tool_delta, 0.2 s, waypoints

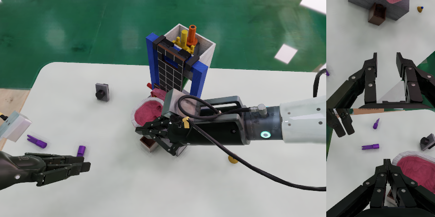R -66 447 188, -85 49 17, 20 1 98, 0. L -208 475 116, 65 72 25, 72 -48 -50, 31. Camera 651, -3 87 49, 100 3 0

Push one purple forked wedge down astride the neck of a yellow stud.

R500500500500500500500 L506487497509486496499
